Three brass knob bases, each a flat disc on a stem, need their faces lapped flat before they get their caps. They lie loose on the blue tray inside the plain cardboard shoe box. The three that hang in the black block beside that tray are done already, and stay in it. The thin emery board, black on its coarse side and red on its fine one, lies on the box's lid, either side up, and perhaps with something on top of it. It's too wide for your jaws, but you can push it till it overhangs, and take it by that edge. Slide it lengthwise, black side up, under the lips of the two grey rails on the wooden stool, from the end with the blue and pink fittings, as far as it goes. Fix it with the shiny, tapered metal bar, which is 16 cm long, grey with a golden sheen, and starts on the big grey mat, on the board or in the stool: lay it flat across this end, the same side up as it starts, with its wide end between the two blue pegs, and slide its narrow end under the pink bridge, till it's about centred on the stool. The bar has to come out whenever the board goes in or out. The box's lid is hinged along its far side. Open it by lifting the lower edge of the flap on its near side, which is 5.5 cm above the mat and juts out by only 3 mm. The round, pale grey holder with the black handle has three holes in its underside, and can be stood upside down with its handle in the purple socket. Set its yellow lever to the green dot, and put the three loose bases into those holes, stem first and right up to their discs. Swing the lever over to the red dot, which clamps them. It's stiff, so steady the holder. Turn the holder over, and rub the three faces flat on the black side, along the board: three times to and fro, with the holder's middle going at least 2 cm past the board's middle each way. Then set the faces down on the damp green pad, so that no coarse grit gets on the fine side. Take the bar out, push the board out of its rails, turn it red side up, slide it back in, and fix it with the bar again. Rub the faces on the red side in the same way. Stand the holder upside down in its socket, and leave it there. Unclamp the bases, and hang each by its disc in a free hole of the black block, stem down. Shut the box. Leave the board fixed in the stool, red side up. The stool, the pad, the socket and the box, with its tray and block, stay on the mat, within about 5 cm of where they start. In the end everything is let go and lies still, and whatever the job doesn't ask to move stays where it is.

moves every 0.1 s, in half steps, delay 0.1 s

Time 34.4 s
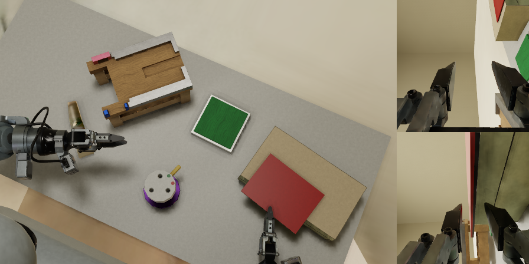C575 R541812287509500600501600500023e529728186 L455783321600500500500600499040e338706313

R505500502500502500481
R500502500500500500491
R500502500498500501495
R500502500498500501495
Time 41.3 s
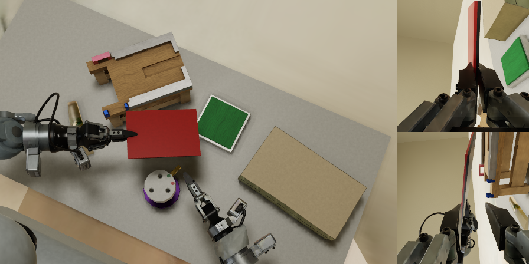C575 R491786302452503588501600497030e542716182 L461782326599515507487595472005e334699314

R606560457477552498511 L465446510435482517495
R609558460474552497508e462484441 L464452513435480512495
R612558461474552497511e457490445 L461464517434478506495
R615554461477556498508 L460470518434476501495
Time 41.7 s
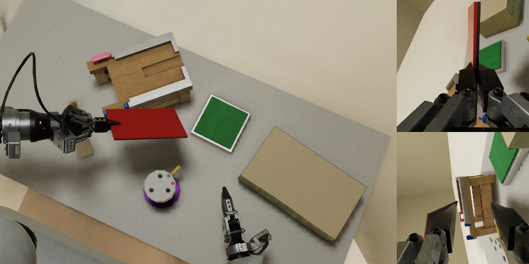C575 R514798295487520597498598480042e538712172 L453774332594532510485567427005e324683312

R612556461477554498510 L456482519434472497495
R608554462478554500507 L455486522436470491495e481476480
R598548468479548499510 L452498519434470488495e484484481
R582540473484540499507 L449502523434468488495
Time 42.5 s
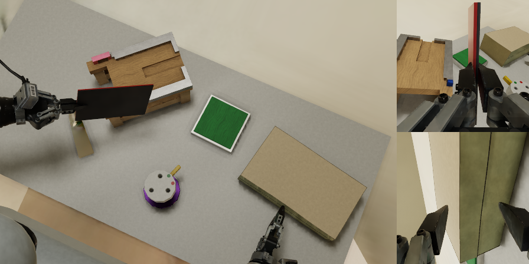C575 R549815285541542581483591462059e524716165 L431773346593529520530465411005e318674308

R503502496 L446530518434472479495
R501502497 L447532519435472476495
R503502496 L446546518436476474495
R503502496 L445556520438478473495e513562489
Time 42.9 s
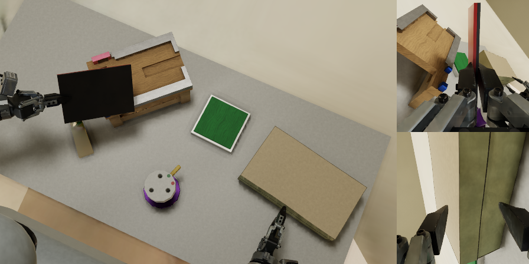C575 R549815285541542581482591462059e524716165 L422778350594524526535427441005e319678307

R503502496 L445572520440480469495e522586485
R503502496 L443580526440480465495
R503502496 L450580520450484471495
L452568521462486476495
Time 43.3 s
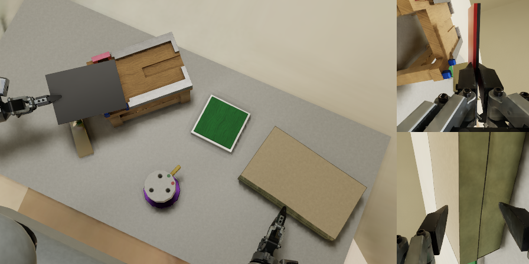C575 R549815285541542581482591462059e524716164 L414792354595512530517403485005e325694306

L465548515474490484495
L477536507485494492495
L486516503492496497495e504518485
L493508499e496506487
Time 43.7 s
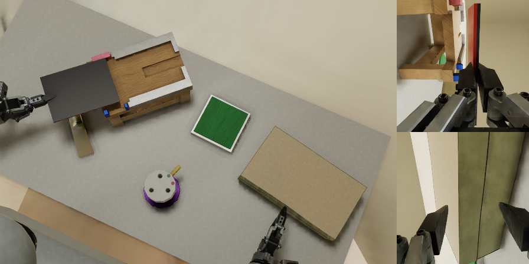C575 R549815285541542581482591462059e524716164 L408800356594507534506400502005e331705304

hold
hold
L499502494
L499502494
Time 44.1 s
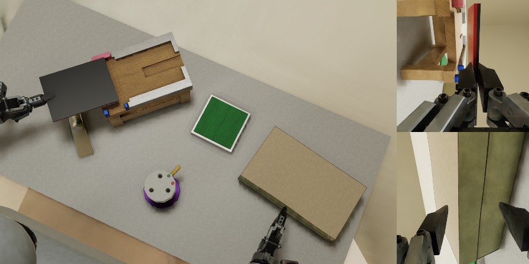C575 R549815285541542581482591462059e524716164 L408800356593507535506400503005e330706303

hold
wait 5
L500506500
L501512502
L503512501
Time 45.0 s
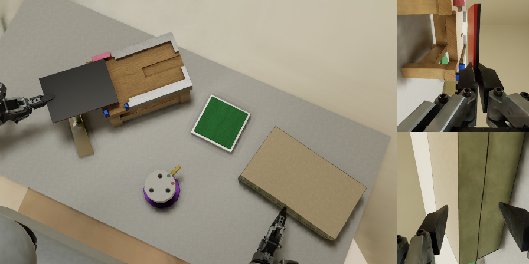C575 R549815284541542581482591462059e524716164 L408801356593507535507400503005e330707302

L504510503
L502512504
L504510503e509520487
L504512503e510522484
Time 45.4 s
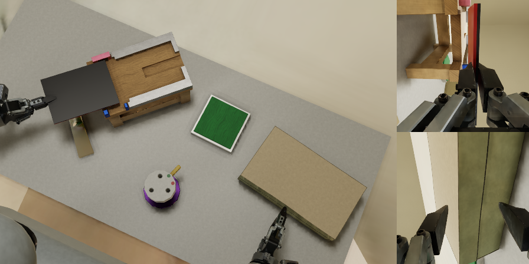C575 R549815284541542581482591462059e524716164 L408803356593507535507400504005e332709302

L499514507
L500512504
L501512502501500497495
L502512504
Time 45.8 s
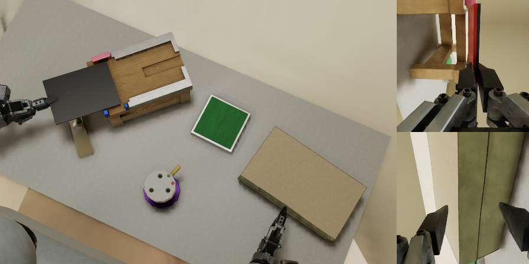C575 R549815284541542581482591462059e524716164 L408806356593507535506400504005e334712300

L503510505
L505504506
L512502505e505512488
L513502505e505512487
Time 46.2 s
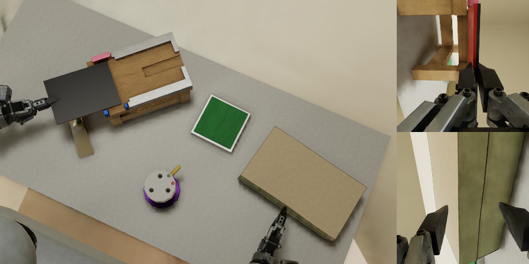C575 R549815284541542581482591462059e524716164 L409807357594506535506400503005e336715299

L510502506501498497495
L512504505
L512502505
L512502507
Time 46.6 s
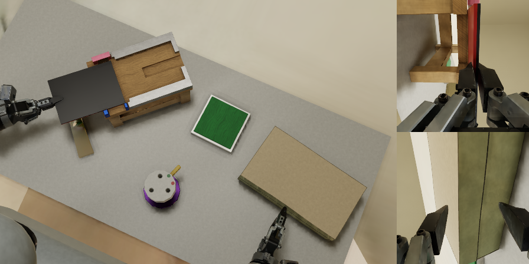C575 R549815284541542581482591462059e524716164 L411808357594505535504400503005e337717298

L514502506501500497495
L514502506
L512502507
L513502509e508512489
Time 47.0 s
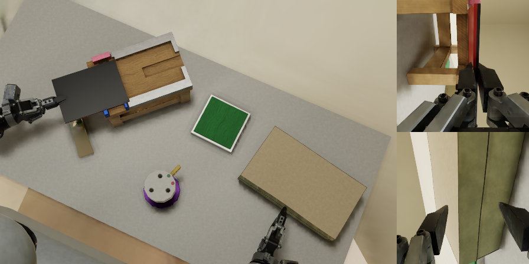C575 R549815284541542581482591462059e524716164 L413808358594504535503400502005e339719298

L514502506e507514488
L510502506501498497495
L511504504
L512502505
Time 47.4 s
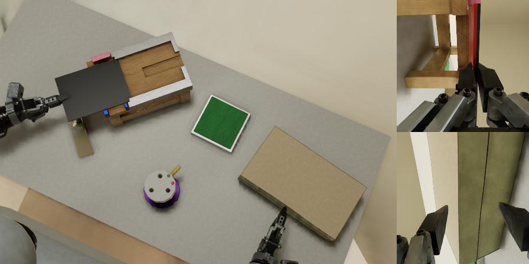C575 R549815284541542581482591462059e524716164 L416808359594503535503400502005e340720297

L512502507501500497495
L515502508
L514502506
L512502505
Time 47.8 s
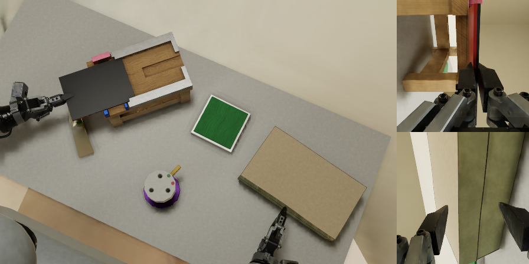C575 R549815284541542581482591462059e524716164 L418809360594502535501400501005e342722297

L514502506
L512502505
L505500502e506508490
L503500501e505508491
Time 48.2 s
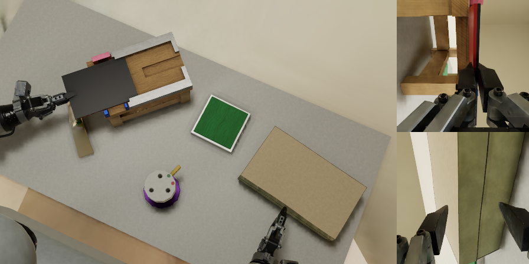C575 R549815284541542581482591462059e524716164 L420809361594502535501400501005e343722297

hold
hold
hold
hold
hold
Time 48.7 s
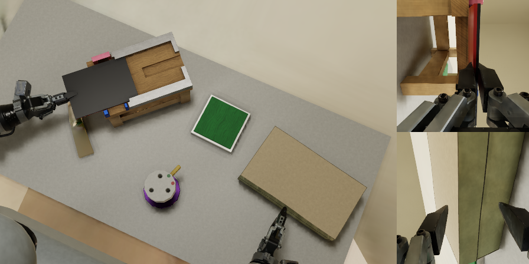C575 R549815284541542581482591462059e524716164 L420809361594502535501400501005e343723296

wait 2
L500500500499498498515
L500500500501498497515
L501502497500500500513
L500502500
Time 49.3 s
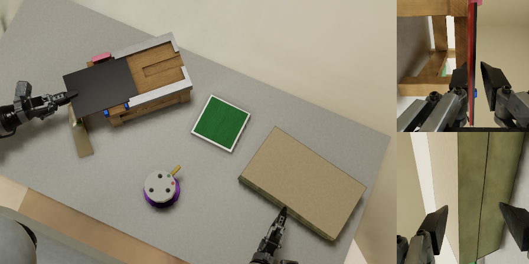C575 R549815284541542581482591462059e524716164 L420809361593501536500400502017e344724296

hold
hold
hold
L485502492499500507500
L471502485495500513500
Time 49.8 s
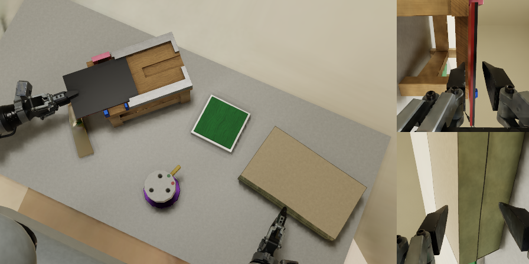C575 R549815284541542581482591462059e524716164 L420809361593502535502400502019e342722296

L461500479493502521500
L466498477490502525500
L484496481486502536491
L502498486483502546491
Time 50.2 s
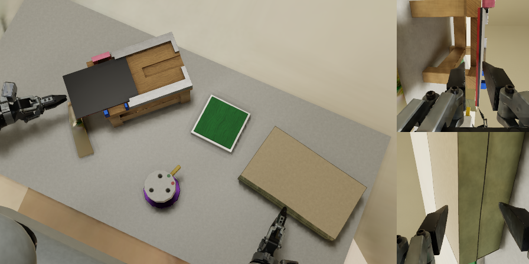C575 R549815284541542581482591462059e524716164 L410812358591523535521403509018e329709295

L513488491481502547489
L519488489480502545494
L527488491482502545491e478436513
L534484501485504541495
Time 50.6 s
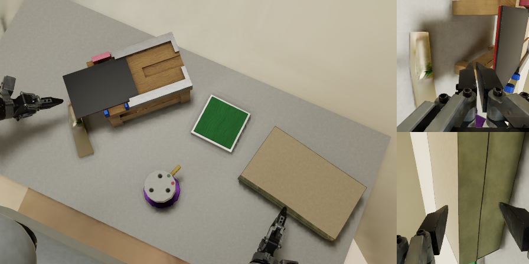C575 R549815284541542581482591462059e524716164 L407814356574560529556420522002e319690299

L549482509487502533500
L558484518489502532500
L572482525491502527500
L582478531493500521500
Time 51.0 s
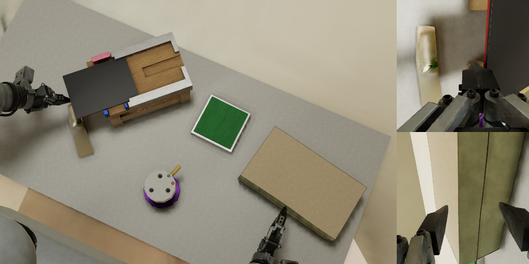C575 R549815284541542581482591462059e524716164 L414814357554582520576443530000e320689303

L580482532494500521500
L578484533494502521500
L574486533494500519500
L570488533494500519500
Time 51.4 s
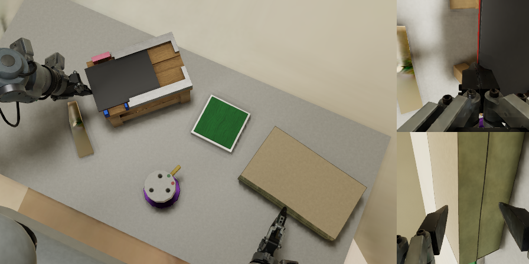C575 R549815284541542581482591462059e524716164 L427811361538591514585459532000e330700308

L547490524497500513500
L531490518e527524509
L506500508e510512497
L504502503
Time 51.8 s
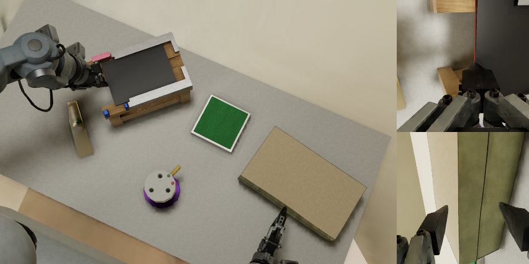C575 R549815284541542581482591462059e524716164 L435809365532594512588466533000e339707313

hold
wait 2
L505500502
L511498504
L512498505
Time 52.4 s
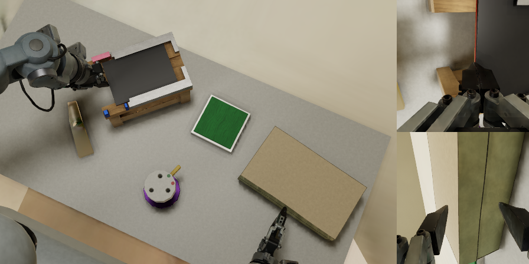C575 R549815284541542581482591462059e524716164 L436810365532594512588466533000e340708313

L512496507
L512498507
L512498507
L512500507
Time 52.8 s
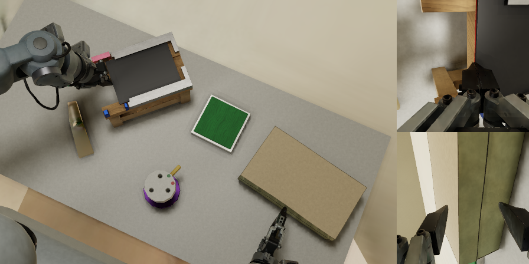C575 R549815284541542581482591462059e524716164 L438810366532594512588466533000e342709314

L512500507
L512498505
L509498505
L506500504
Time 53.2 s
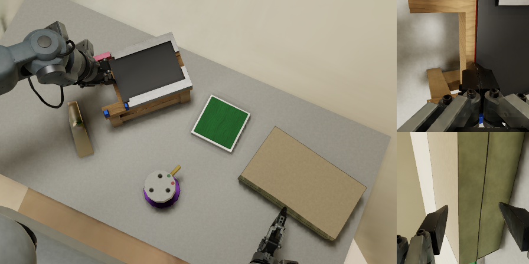C575 R549815284541542581482591462059e524716164 L440810367532594512588466533000e343710314

L504498503
L504498503
L504498503
L504498503
L504498503
L504498503
L500500500
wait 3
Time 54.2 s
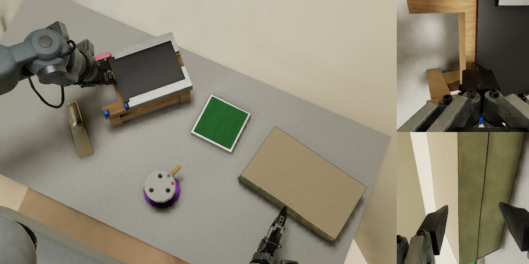C575 R549815284541542581482591462059e524716164 L440810367532594512588466533000e343710314

L481486494
L462472485501500502500
L432460457507498519521
L418456429512496534521
L428472408514500538540
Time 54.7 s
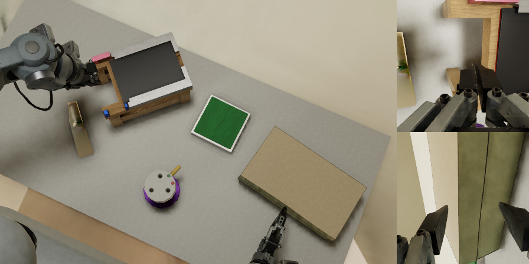C575 R549815284541542581482591462059e524716164 L429804363521596517590474534010e337705313

L433492408514500538529
L446542422508500530525e505528478
L461582439506500522512e516544474
L464602453502498517514
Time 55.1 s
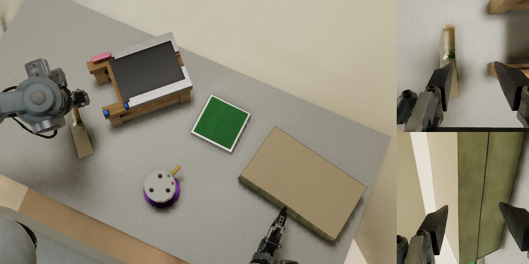C575 R549815284541542581482591462059e524716164 L415808348497596529594493533050e336707309

L469602464500498513509
L478574482503498510506
L482550482499498507500
L489522492
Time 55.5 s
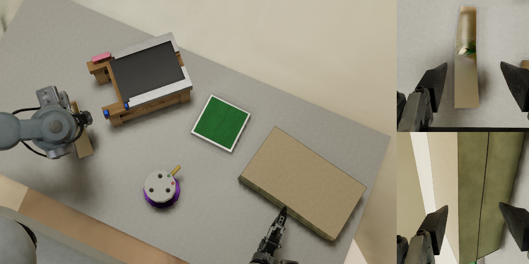C575 R549815284541542581482591462059e524716164 L411822344491595530594499534059e339713306

L492508497
hold
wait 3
L497518499
L496534497
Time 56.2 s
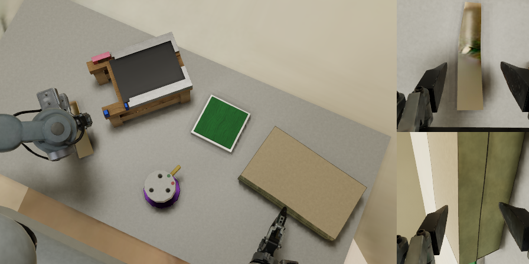C575 R549815284541542581482591462059e524716164 L410824343490595529594500534059e340715306

L496550495
L494556496
L494546496501498502486
L494532496501498502486
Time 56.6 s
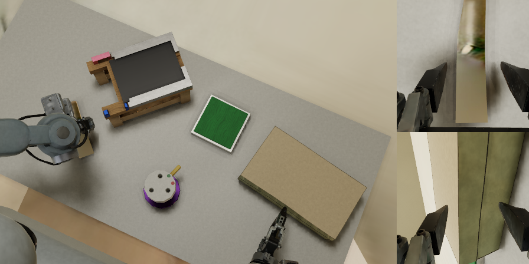C575 R549815284541542581482591462059e524716164 L410833343490595530594499534057e343718304

L496516497500500500460
L497506499500500500460
L498500501498500501463
L497500499498500501464
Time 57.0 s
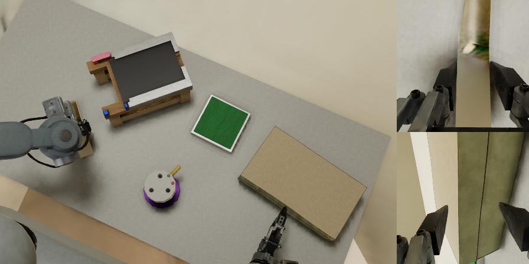C575 R549815284541542581482591462059e524716164 L410836343490595530594499535037e344719304

L497500499500500500464
L498500501501500502464
hold
hold
hold
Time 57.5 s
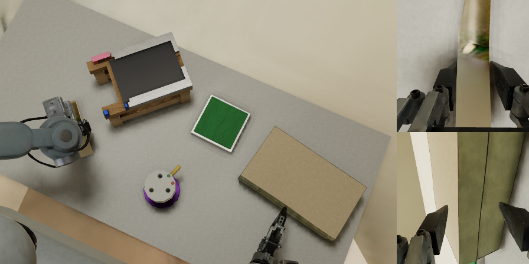C575 R549815284541542581482591462059e524716164 L410836343489595530594500535037e344719304

hold
L497484499
L497466499
L513428509
L528400515
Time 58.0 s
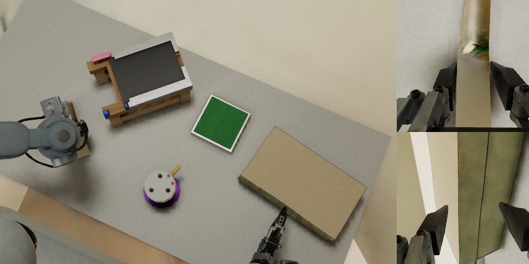C575 R549815284541542581482591462059e524716164 L408832342487595529594502535037e342717305

L545378527502500495490
L549370527
L553364530502502495490
L551364531502504495490
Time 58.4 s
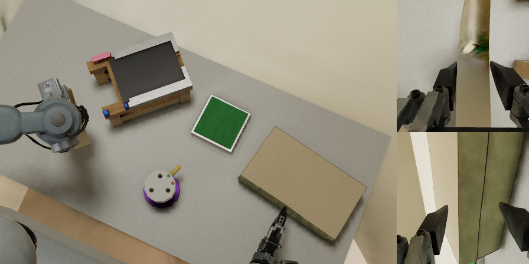C575 R549815284541542581482591462059e524716164 L414809345487595528593503536037e341713310

L564408540502504495490
L580450550502502495490
L584500548
L577528556
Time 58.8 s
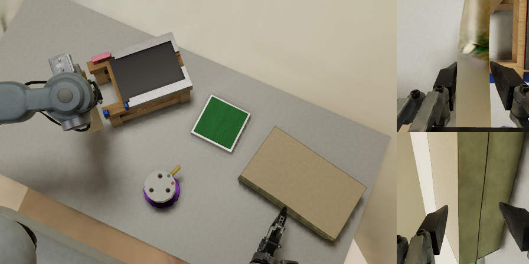C575 R549815284541542581482591462059e524716164 L427795352490596527594500534037e348711318

L554534538e555508531
L533522526e535492530
L513506518
L508498507
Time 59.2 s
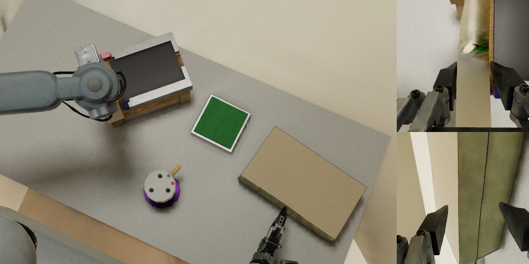C575 R549815284541542581482591462059e524716164 L436800358489595528594501534037e359713324

L504496503
L506496504
L506496504
L505496502
L505494502
L505494502
L505494502
L506494504
L506496504
L504496503
L504496503
L504496503
L504496503
L504496503
L503498501
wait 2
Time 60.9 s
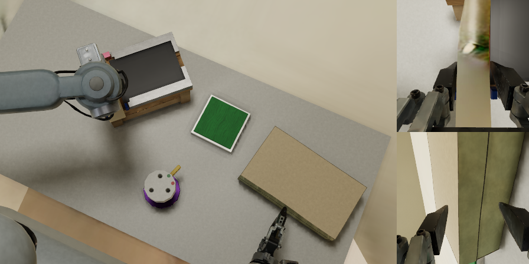C575 R549815284541542581482591462059e524716164 L437800358490595528594500534037e360713324

hold
L501502502
L501504502
L501506502
L501506502e503478519
L503510501e503476523
L496512506
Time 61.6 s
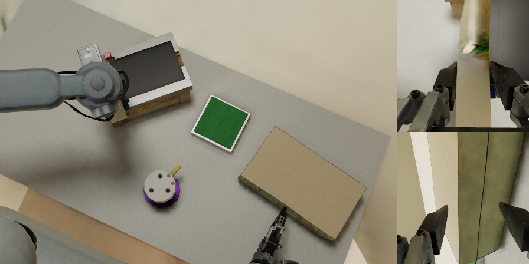C575 R549815284541542581482591462059e524716164 L438801358490596528594499534037e360711326

L496512502
L496512500
L497516499e503484514
L496516497e503478519
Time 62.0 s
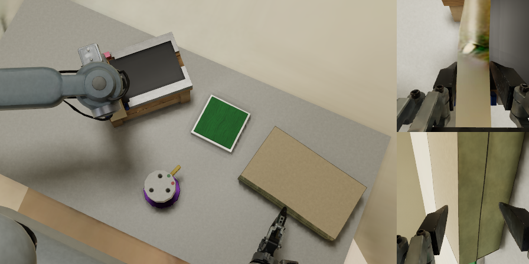C575 R549815284541542581482591462059e524716164 L437803359490595528594499534037e360710327

L494510505
L495512507
L495510507
L494506510
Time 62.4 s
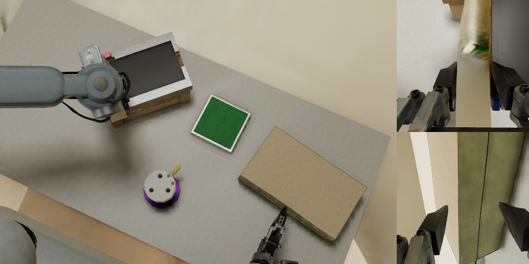C575 R549815284541542581482591462059e524716164 L437805360490595529594500534037e361707329

L496502506e501480515
L495502512e503474519
L493500517
L492502515
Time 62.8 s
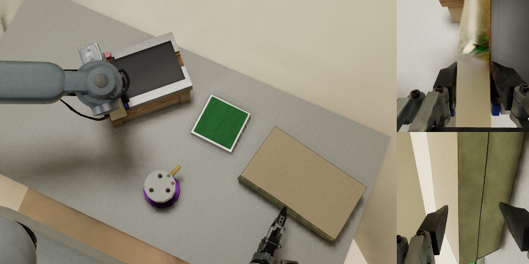C575 R549815284541542581482591462059e524716164 L436806362490595528594500534037e361705331

L495502513
L495502513
L496500511e502480513
L496500506e502482513
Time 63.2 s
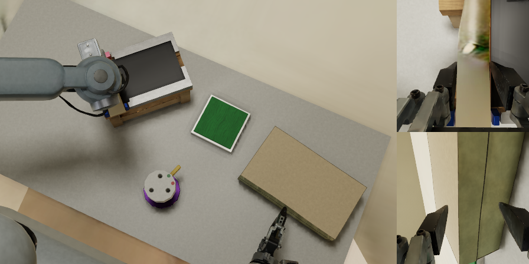C575 R549815284541542581482591462059e524716164 L436806364490595528594500534037e361704332

L496500506
L496502502
hold
hold
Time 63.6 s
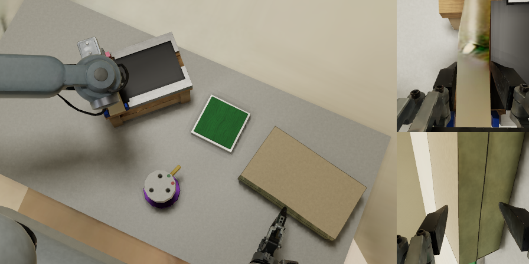C575 R549815284541542581482591462059e524716165 L436806364490595528594500534037e362702333

hold
R507502510 L498500501502500499516
R515506522 L498500501502500499516
R519506531 L499500498500502500514
R520506532
R514504524 L498478496e497476513
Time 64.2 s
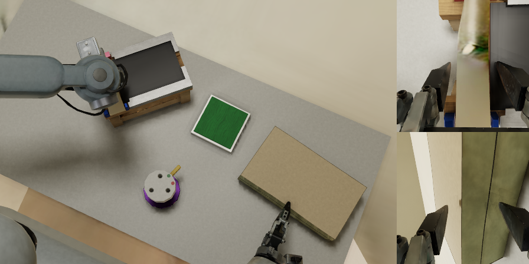C575 R552816289541542581482591462059e525718167 L436806365490595529594499534051e361701334

R510500515 L500456496e491464518
R501492506 L503454474509520487500
R500482504 L506468444514538473500
R502462504 L494486407510548471500
